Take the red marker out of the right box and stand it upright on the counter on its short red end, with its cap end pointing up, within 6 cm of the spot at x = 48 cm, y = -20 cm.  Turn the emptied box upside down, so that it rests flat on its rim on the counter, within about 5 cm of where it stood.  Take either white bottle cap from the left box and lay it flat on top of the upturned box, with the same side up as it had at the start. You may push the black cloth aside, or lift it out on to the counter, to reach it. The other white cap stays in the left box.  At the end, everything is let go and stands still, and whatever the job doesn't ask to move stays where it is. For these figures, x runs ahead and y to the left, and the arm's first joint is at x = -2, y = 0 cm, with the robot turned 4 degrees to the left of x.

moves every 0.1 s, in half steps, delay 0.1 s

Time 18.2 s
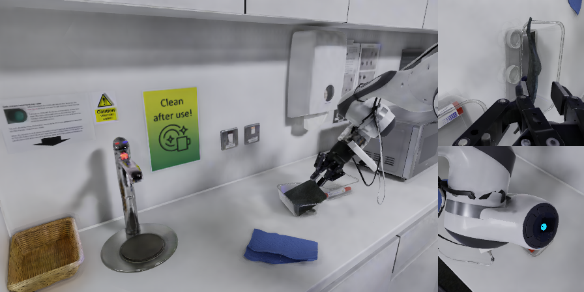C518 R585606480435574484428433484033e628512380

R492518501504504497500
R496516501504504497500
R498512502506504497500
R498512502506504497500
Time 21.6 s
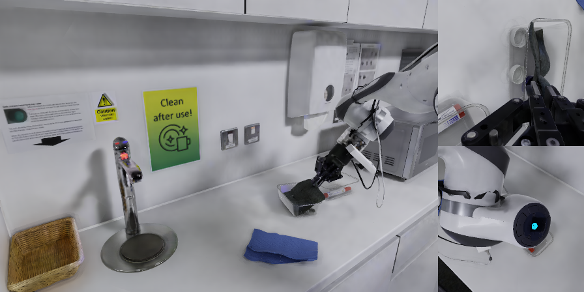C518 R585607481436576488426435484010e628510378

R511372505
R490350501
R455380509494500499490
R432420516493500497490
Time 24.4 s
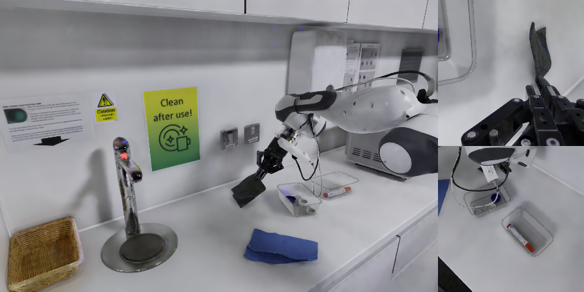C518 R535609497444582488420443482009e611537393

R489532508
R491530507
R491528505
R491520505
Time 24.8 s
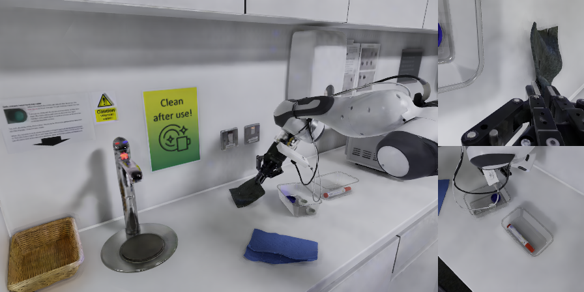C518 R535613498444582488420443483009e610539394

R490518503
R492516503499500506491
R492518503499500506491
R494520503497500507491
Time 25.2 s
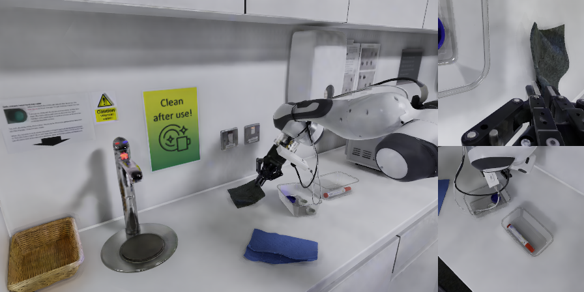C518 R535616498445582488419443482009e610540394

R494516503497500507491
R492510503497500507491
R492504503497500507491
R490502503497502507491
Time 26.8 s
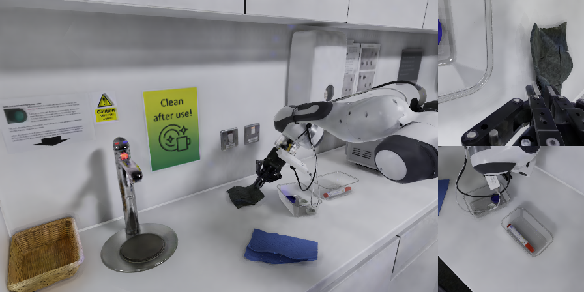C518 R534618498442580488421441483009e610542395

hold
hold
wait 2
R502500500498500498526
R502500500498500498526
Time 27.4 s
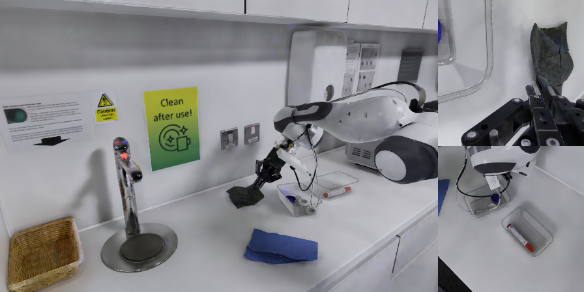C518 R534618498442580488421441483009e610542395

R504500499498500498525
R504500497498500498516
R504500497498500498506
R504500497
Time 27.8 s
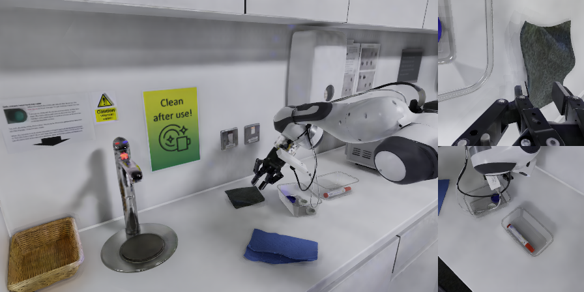C518 R534618498442580488421441482035e610543395

hold
hold
hold
hold
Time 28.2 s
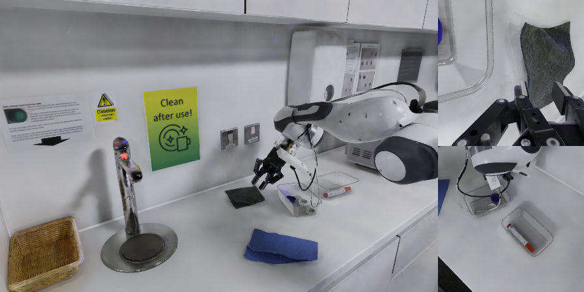C518 R534618498442580487421441483035e610543395

hold
hold
R508484501
R514466502
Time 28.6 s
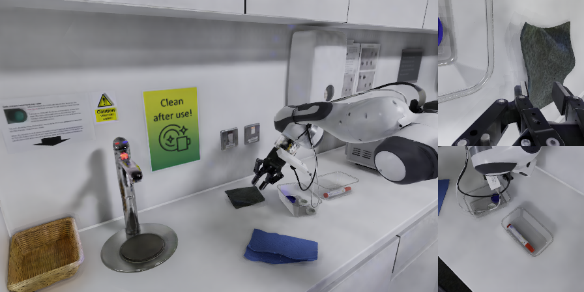C518 R534618498442581487421441483035e611542395

R533438503498504498500
R551414503495508497500
R583402500484524490500
R606398495474538486500
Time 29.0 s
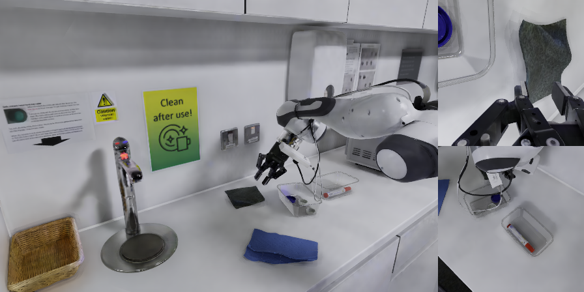C518 R540610501444582488419443488035e613540395

R628416492465550481500
R639438486460558477500
R645468485456562476500
R645488483454564476500
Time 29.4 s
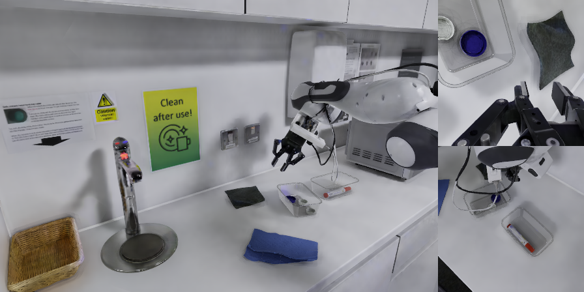C518 R557600503451586488413453515035e617534395

R645500485454566474500
R644504487454566474500
R642504490456566474500
R641504494456566474500
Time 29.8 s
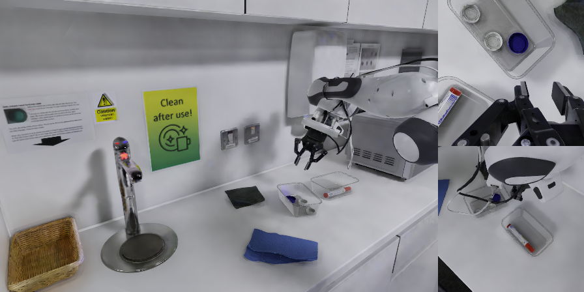C518 R581600502459590483419474553035e623532396

R639504500456566474500
R638506506456566474500
R623524511462558475500
R609540511466552477500
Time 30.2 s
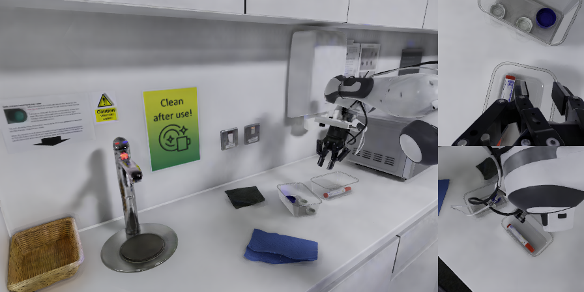C518 R603600501465590475441500581035e630535400

R566550507480532485500
R531552504489516492500
R504534501497506496500
R492514503
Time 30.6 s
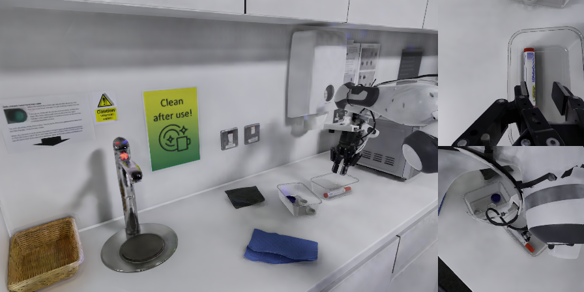C518 R615608501467589469457514589035e635541404

R493500505
R495494507
R497494507
R497494508
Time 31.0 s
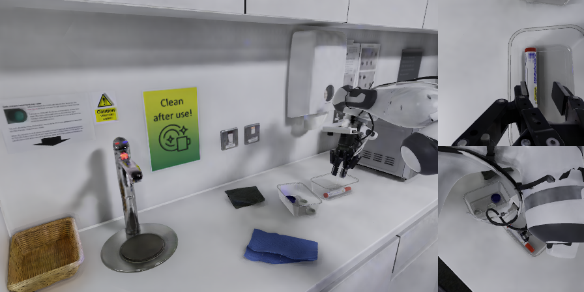C518 R615609501468589469457516589035e634542404

R497494507
R496494503
R496494501
R497496496
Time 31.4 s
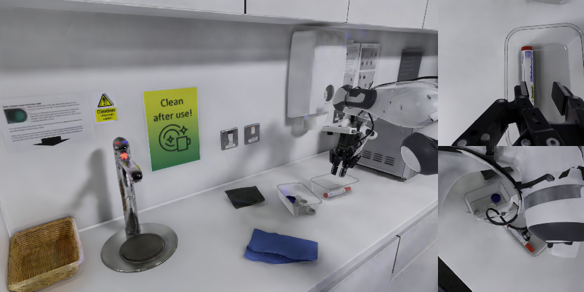C518 R614609502468590471457514589035e634541404

R497498496
R499500494
R499502496
hold
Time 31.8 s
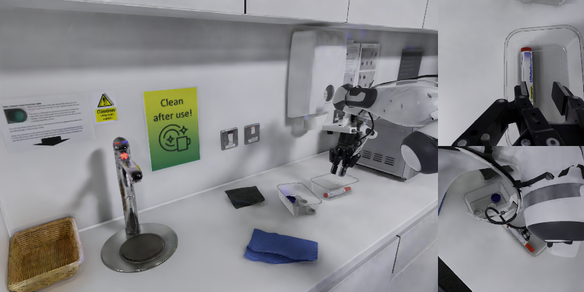C518 R614608502468590471458514590035e634541404

hold
hold
hold
hold
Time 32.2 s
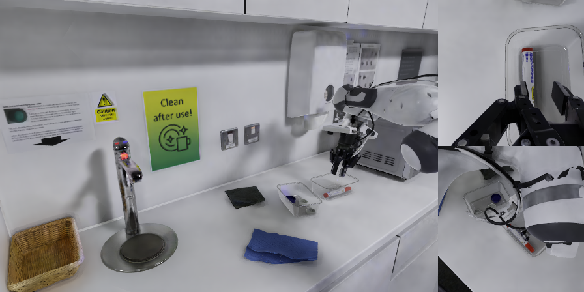C518 R614609502467590471458514590035e634540403

R498510500500496502500
R500522498
R499540496500494500500
R501554496
R501560494
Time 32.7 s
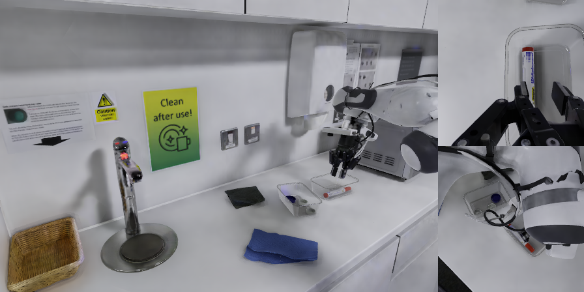C518 R614612501467590470456513589035e633540403

R503558495
R506546497
R506540497
R506534499
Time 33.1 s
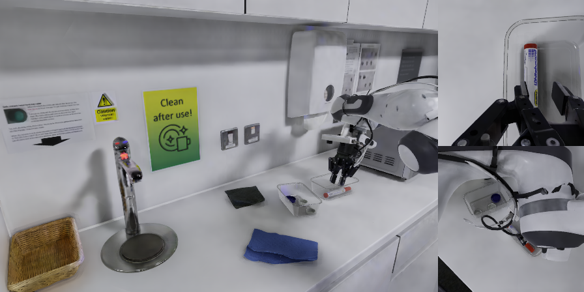C518 R614619500467589470455513589035e631541403

R506528501
R506526501
R507524503
R507526503
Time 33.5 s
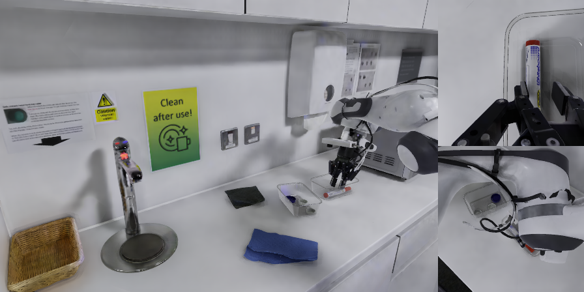C518 R614622500467589470455513588035e631541403

R505522503
R505522503
R505522503
R505518503
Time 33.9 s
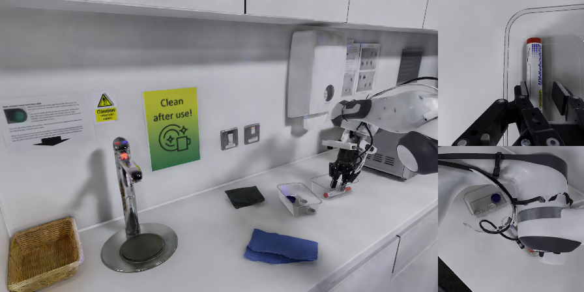C518 R614623499467589470455513589035e631541403

R505514505
R505512505
R505510505
R505510505
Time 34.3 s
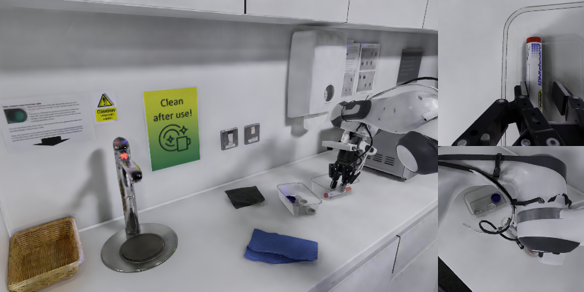C518 R615624499468590470455514588035e630541403

R505510505
R505510505
R503510506
R503510506
R503510506
R503508506500498500490
R503508506500498500490
R503508506500500500491
R503510504
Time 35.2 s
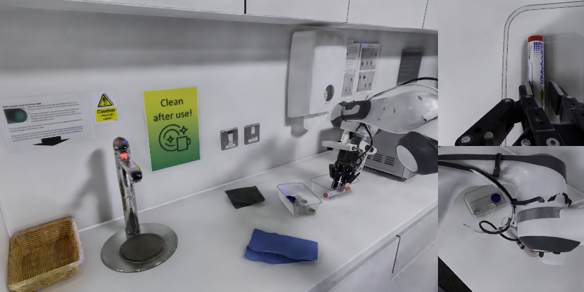C518 R615625499468590470455514588025e630541403

R501502504
R499498504
R498498502
hold
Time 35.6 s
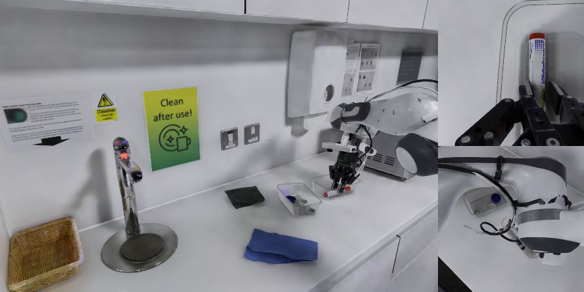C518 R615626500468590470455514588025e631542403

hold
hold
hold
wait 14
R500498500500498500475
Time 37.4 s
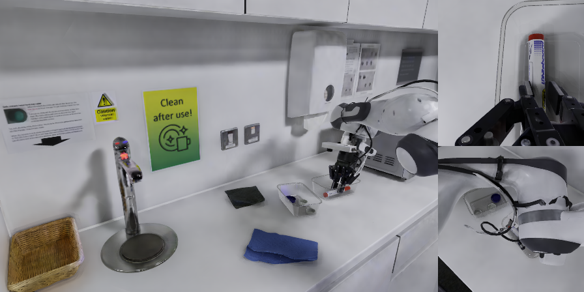C518 R615626500468590470455514588025e631542404

R500498500500498500475
R502498500500498500478
R502498502500500500482
R502498502500500500482
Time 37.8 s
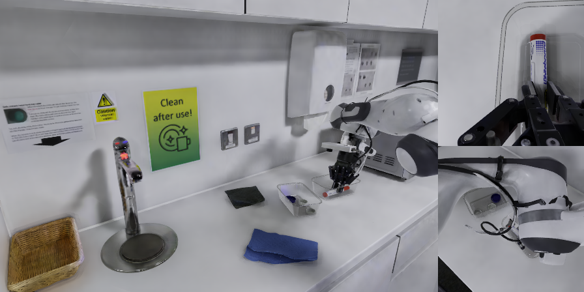C518 R615626500468589469455514588018e631542404

R502498502500500500482
R502498502
hold
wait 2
R498476502
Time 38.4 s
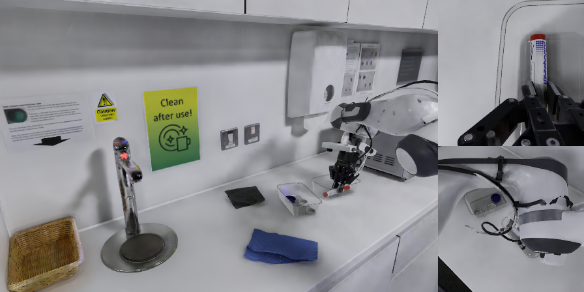C518 R615626500468589469455514588018e631543404

R497456505
R495422509502500498490
R495396511
R499392490516496482490
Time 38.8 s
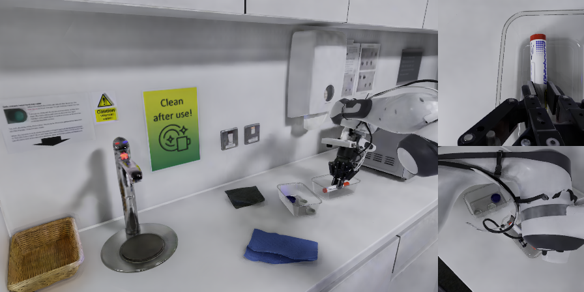C518 R614620501467589469455514588018e632542403

R504416483515496480490
R506420455527492466490
R504432431538490454490
R506438404546486443490
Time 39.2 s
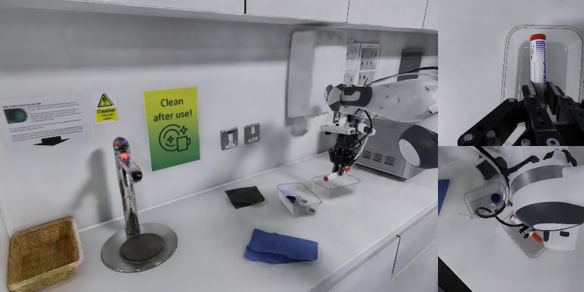C518 R615605502483596480454510588018e626531395

R504448376550482440490
R507468352546482443490
R520512333541482446490
R532552328537480446490
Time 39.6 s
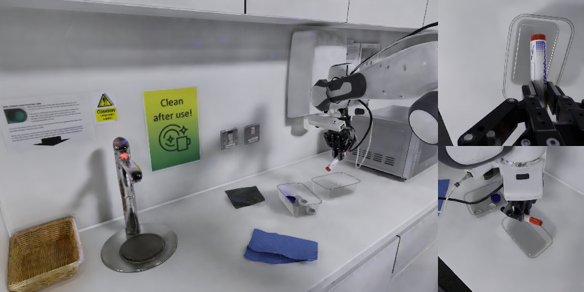C518 R613589498516598509450500586018e616513374

R531580334535478448490
R515580352534474455490
R494568386525474474490
R483566395525472474490
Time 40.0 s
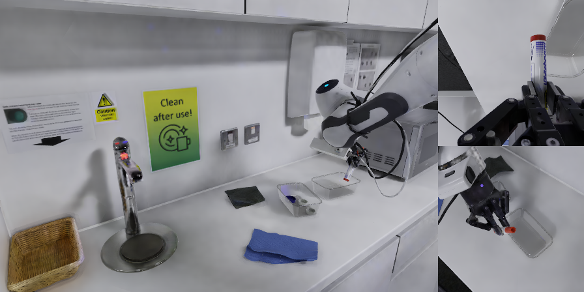C518 R620590482549581531446500584018e619501353

R486564403528470468490
R487570399534468459490
R484582391534468453490
R484598403523474462490
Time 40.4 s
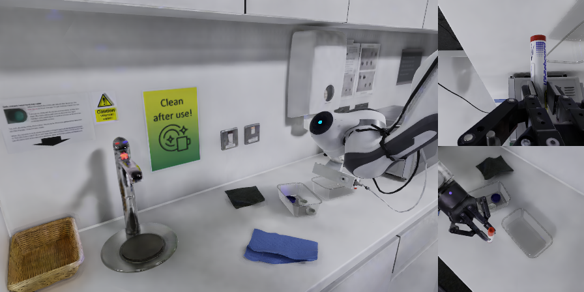C518 R620593473563558552438496579018e625497346

R489608423514480472490
R497594448503486481490
R499582468498488486490
R499564478493488493490
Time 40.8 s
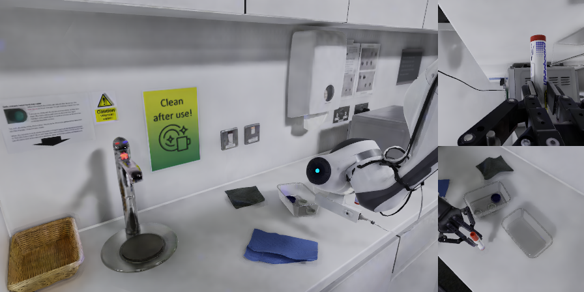C518 R619602464567542561434496575018e619498343

R501554482490490497490
R501546480488490500490
R499544478486492502490
R497542476486492504490
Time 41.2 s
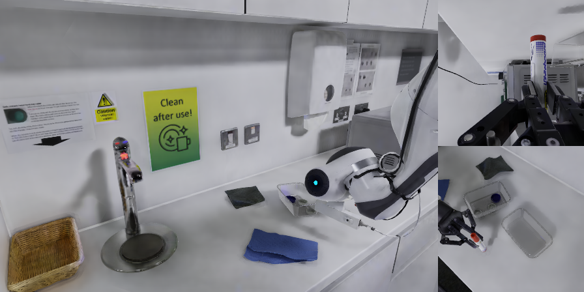C518 R619604464568538563433497574018e612501341

R495542477486490504490
R499536476486492502490
R499526482490494501490
R500514488492496501490
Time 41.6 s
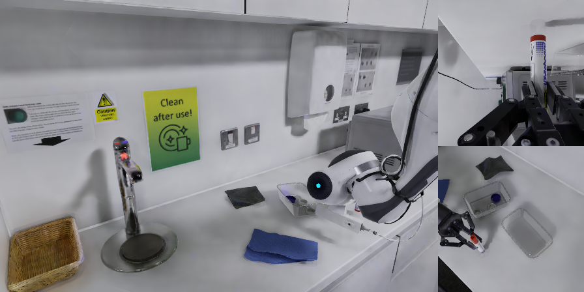C518 R619609462566542563431499573018e612501341

R497504494494496501490
hold
hold
hold
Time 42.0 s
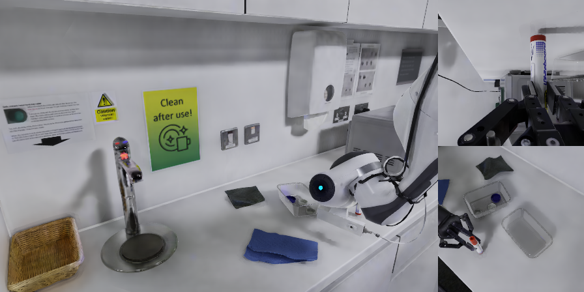C518 R618610461564543563430500571018e613501342

R504496499
R506496501
R506496501
R506496501
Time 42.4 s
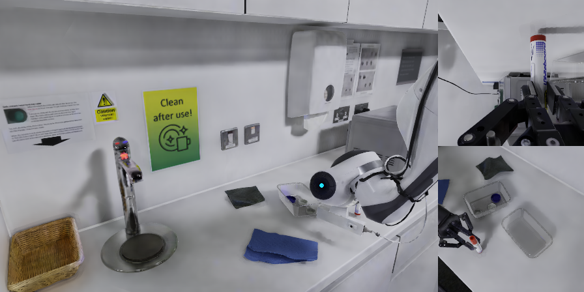C518 R618610461564544563430500571018e615500342

R504496501
hold
hold
hold
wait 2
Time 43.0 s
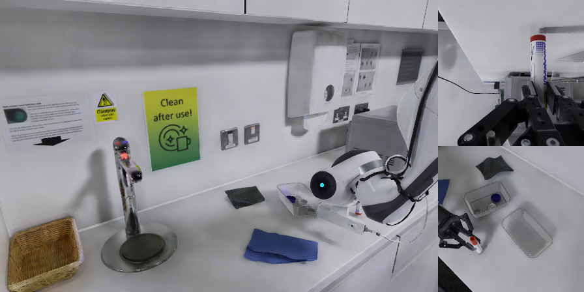C518 R619610461564544563430500571018e615500342

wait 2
R498502500
R498504500
R498508500
R498510500
R498514500
R496518501
R496520501
R496522501
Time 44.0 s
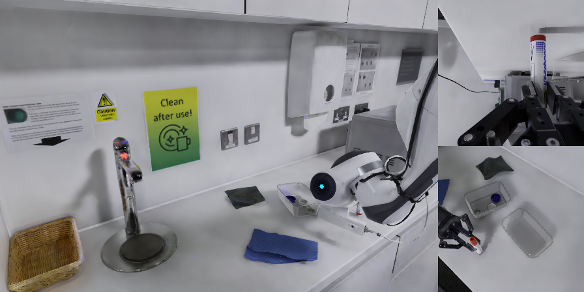C518 R619610461565543563430501571018e614500342

R498524502
R498524502
R496522503
R496520503501502506490
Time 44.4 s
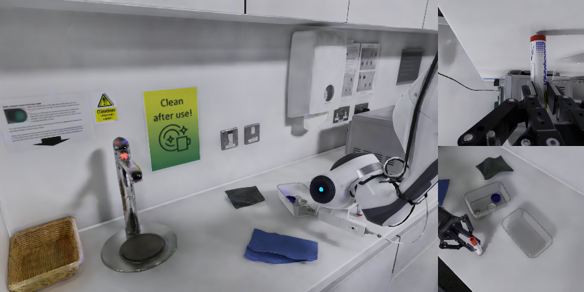C518 R619611461565542563429502571018e612501342

R494520501503502506490
R494518501501502506490
R494518501501502506490
R496516503501502506490
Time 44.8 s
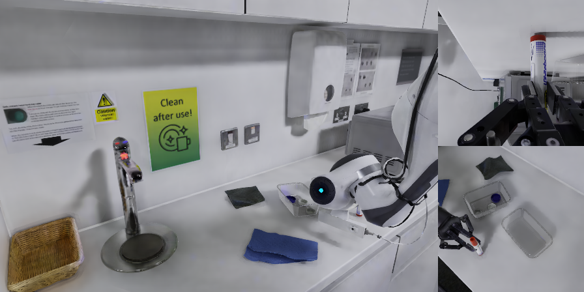C518 R619611461565542563429502571018e612501342

R500500500500500500490
R500500500
hold
hold
